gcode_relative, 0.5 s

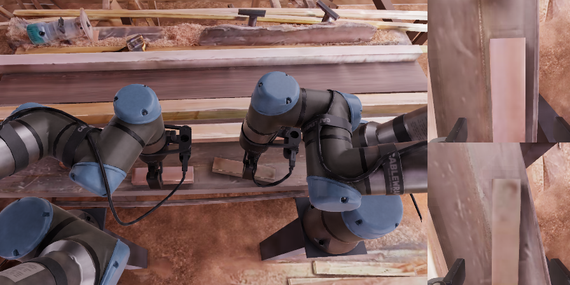R 173 -130 86, 0 0 -100, -97 23 0, 87. L 166 112 74, 0 0 -100, -100 3 0, 87. Camera -111 0 757, 45 -5 -89, -6 -100 3

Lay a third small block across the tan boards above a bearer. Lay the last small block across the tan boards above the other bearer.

T1 G91 G1 X0.1 Y1.2 Z-25.9 A-0.5 B-0.1 C0.1 S70.2
T2 G91 G1 X-0.4 Y-0.4 Z-17.6 A0.0 B0.0 C0.5 S75.2
